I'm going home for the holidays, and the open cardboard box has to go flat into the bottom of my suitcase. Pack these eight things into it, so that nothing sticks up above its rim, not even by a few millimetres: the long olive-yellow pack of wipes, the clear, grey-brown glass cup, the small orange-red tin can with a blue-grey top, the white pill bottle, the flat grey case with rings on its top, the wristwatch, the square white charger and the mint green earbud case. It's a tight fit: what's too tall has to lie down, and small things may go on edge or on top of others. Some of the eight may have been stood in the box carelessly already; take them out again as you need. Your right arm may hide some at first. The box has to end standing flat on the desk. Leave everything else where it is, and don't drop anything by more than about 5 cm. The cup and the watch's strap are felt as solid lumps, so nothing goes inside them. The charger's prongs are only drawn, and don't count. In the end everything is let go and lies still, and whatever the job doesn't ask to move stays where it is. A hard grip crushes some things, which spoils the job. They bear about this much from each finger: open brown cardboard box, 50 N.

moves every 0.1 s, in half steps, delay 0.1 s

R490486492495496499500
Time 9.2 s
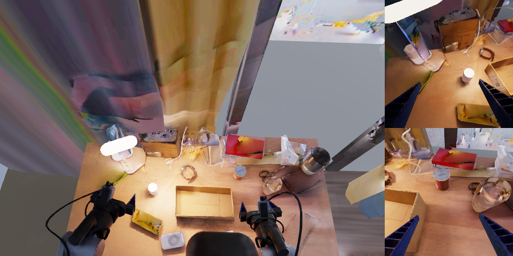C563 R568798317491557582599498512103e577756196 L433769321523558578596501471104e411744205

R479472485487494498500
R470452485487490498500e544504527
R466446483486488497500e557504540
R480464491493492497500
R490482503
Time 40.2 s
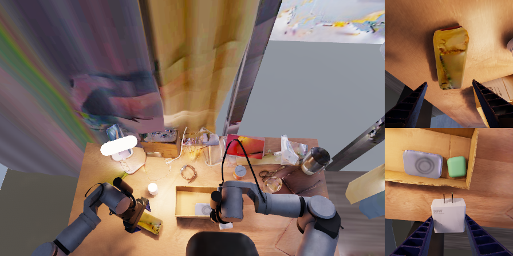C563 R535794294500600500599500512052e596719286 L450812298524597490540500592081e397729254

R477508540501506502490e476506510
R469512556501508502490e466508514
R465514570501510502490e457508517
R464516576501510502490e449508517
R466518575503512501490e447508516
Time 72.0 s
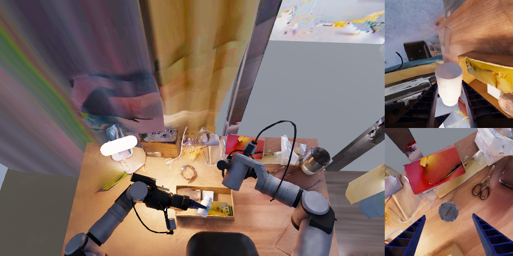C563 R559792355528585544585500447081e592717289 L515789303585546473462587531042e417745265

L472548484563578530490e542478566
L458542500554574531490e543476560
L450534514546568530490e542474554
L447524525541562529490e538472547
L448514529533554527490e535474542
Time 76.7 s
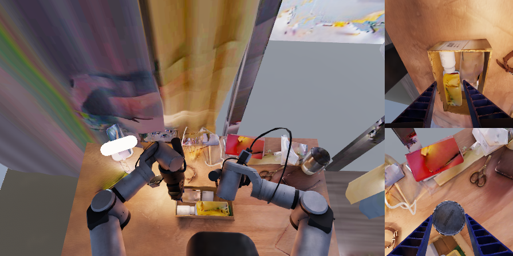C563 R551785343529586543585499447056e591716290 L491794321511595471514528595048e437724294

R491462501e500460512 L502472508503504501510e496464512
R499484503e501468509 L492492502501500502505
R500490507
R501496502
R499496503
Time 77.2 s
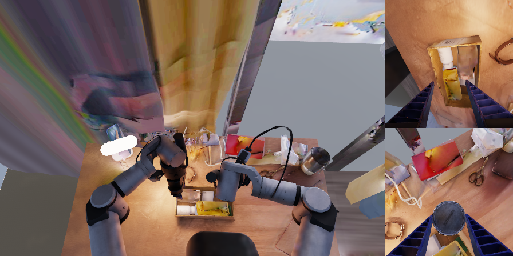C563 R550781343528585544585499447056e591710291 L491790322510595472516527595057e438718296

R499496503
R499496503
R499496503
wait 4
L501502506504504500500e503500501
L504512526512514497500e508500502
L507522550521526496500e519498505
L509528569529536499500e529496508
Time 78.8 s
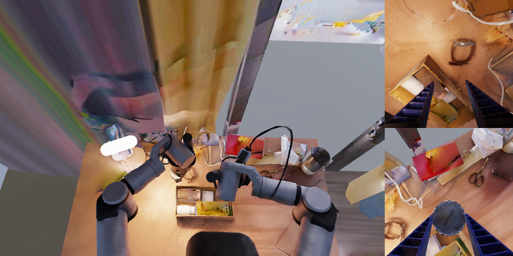C563 R550781343528585544585500447056e591710291 L493799349502600508566493574057e446717298

L504500537515522505500e515498502
L499500514507508503500e505500501
hold
hold
hold
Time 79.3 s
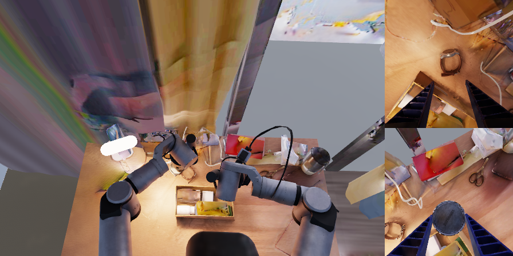C563 R550781343528585544585500447056e591710291 L494799354501599515574490567057e447718298

hold
L496500498e497502499
L485504490498500501500e484506496
L466508479e465512493
L453510468497498502500e447516485
L439510457496498505500e435520478
L429508452499498505500e424520471
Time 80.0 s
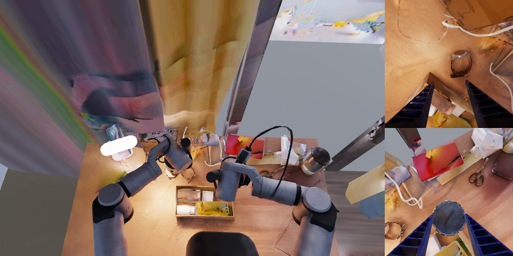C563 R550781343528585544585500447056e591710291 L486800349499599513574492567057e440720296

L419504446501498506500e414518463
L413498441502498508500e415516456
L412492439503500510500e416510450
L412486439505500511500e421504447
L414482440507500512500e427498446
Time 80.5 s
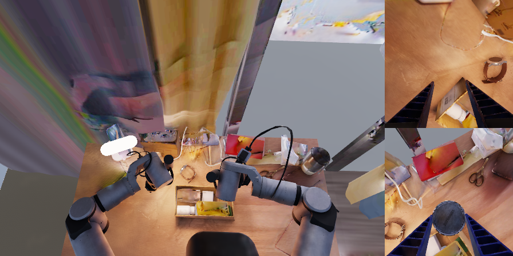C563 R550781343528585544585500447056e591710291 L461800333489598516573497568057e418723284

L424478443507500512500e436494448
L435478446507502512500e446490453
L448478457506502510500e457488460
L460482466505502509500e470490469
L477488481503500505500e482494483
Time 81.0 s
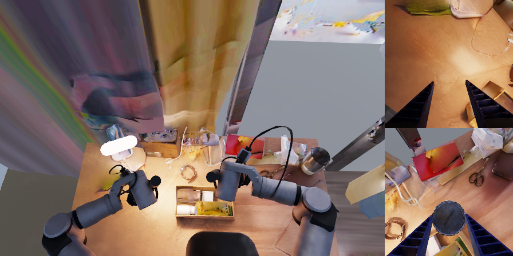C563 R550781343528585544585500447056e591710291 L446794322480595522574500567057e405721274

L490496492e493498492
L496498498
hold
hold
hold
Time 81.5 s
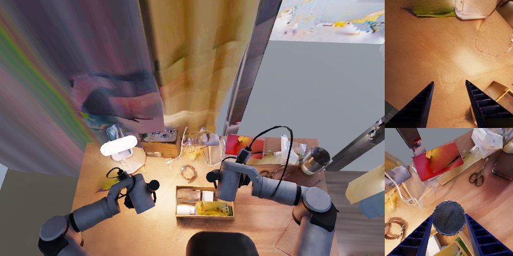C563 R550781343528585544585500447056e591710291 L445794320479595522574500567057e403721272

hold
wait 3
R491508489e494504501
R471528464500502500490e480516505
R444550431e462528507
R436560413e453534507
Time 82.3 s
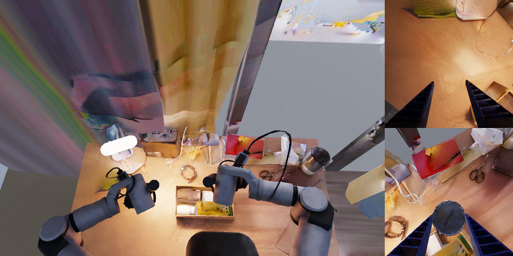C563 R544785337529585545584501445056e588712292 L444794320479595522574500567057e403721272

R445554414e458532504
R467536438e471522501
R487518471e488512500
R499508491
R501506495
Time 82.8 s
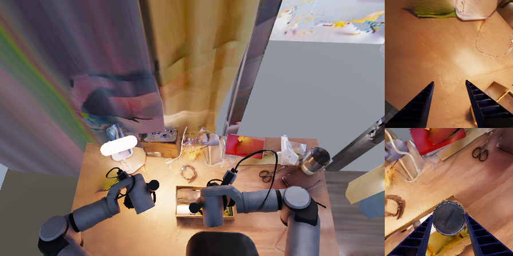C563 R537792325528585545584500446056e581717293 L444794320479595522574500567057e403721272

R501506495
R501506495
R501504497
hold
hold
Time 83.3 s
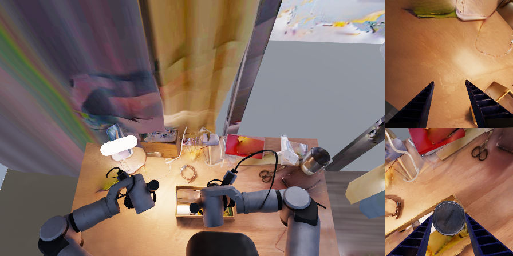C563 R537792325528585544584500446056e581718292 L444794320479595522574500567057e403721272

hold
R497518499
R496536498
R501550497
R503554501e488502503
R503556501e486500504
R503554501
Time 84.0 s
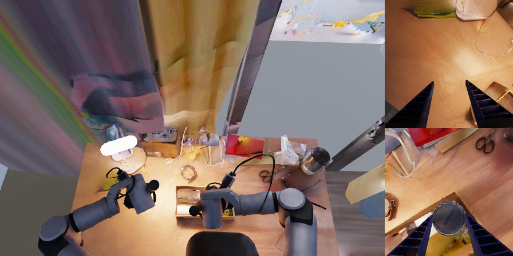C563 R536804325528585544585500447056e579721292 L444794320479595522574500567057e403721272

R501550495
R504550491
R501544483
R499538479
R500500500500500500490
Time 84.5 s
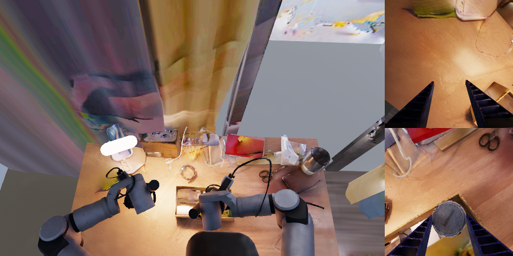C563 R537808326529584547584501446056e577723291 L444794320479595522574500567057e403721272

R500500500
hold
hold
hold
R498496497510502494490
R498490492518502487490
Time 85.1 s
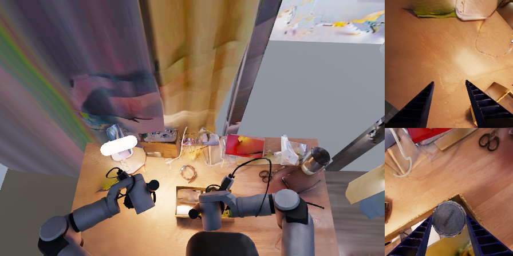C563 R536808326530583548584501446056e576723291 L444794320479595522574500567057e403721272

R495488489520500483490
R495488489521500485490
R498490492513500490490e461482509
R501496495e476470514
R503494501
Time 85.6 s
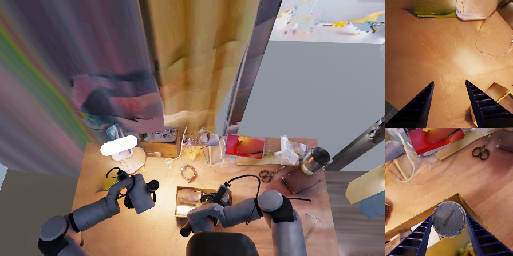C563 R536807323538572558584499445056e567724292 L444794320479595522574500567057e403721272

R504494500
R504494500
R503496501e497486507
R501496502e496486505
R501496502
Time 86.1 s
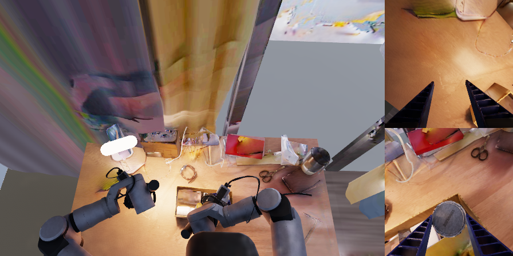C563 R536806323539572558584499445056e566722293 L444794320479595522574500567057e403721272

R501496502
R499496503
R499496503
R499496503
hold
hold
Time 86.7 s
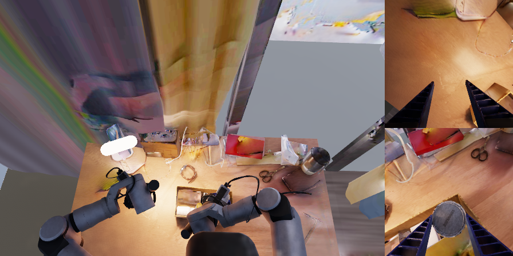C563 R536806323539571558584499445056e565722293 L444794320479595522574500567057e403721272

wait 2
R500502500507504496490
R500506500514508492490
R502512499509506495490
R506518499
R506516499e494496501
R504518495e491496501
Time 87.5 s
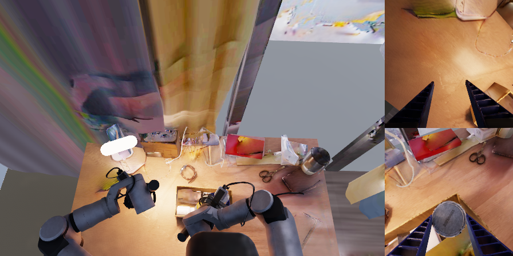C563 R536807324543566562582500442056e561724292 L444794320479595522574500567057e403721272

R503518493
R502518492
R500500500500500500490
R500500500
hold
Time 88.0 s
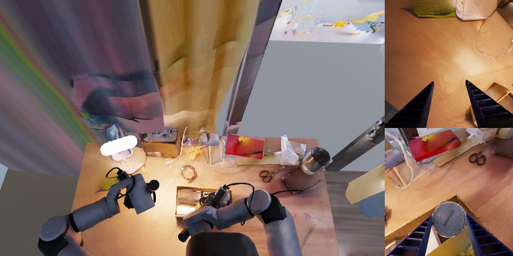C563 R537807324544565562582500442056e561722293 L444794320479595522574500567057e403721272

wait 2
R500476500
R500448500
R498426504
R498424504
R526446505502494499490e520430518
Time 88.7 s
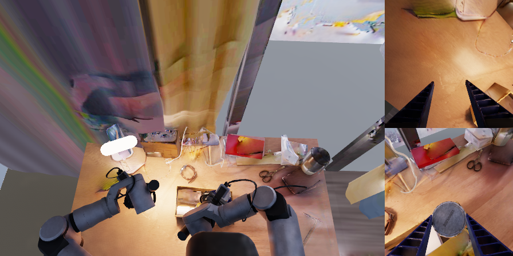C563 R537795324544565562581500442056e564715295 L444794320479595522574500567057e403721272

R554470505502490499490e539430514
R546486503502492496490
R544496506502492499490
R557502512502488499490
R550502509501492497490
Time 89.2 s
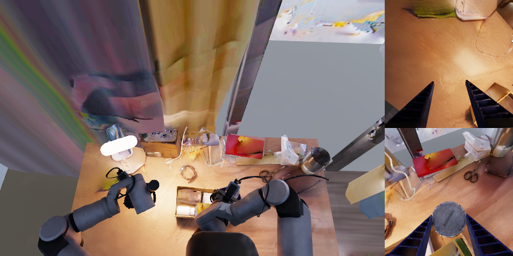C563 R548791326539564566585501448056e571706297 L444794320479595522574500567057e403721272

R543508509501492497490
R554512519502488499490
R548510510501494497490
R543516509502492499490e560522480
R551526518503488501490e577530470
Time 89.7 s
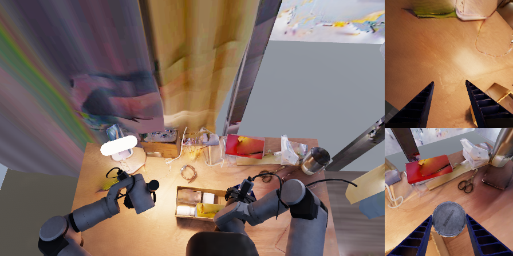C563 R559792331533561572590501457056e585703294 L444794320479595522574500567057e403721272

R550528502
R541528506499494498490
R546536519502488499490e558524468
R548530510500496496490e554532465
R538540505499496498490
